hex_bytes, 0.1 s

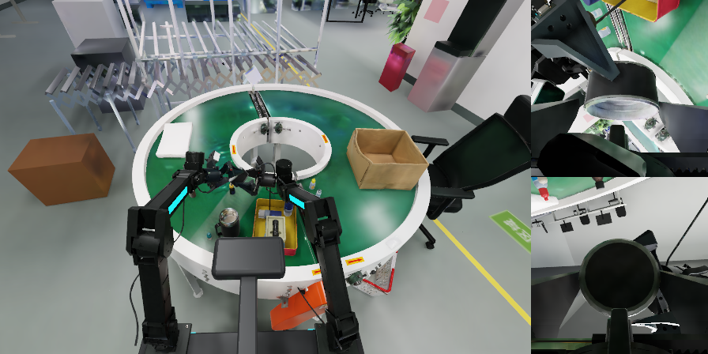R -81 682 649, -99 6 13, -14 -21 -97, 79. L -103 663 646, 74 45 51, -61 77 20, 82. Camera 870, 2 72 70, 100 -3 0

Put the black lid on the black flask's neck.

80D81C80E7F783D9353F38638247027A37B6846000
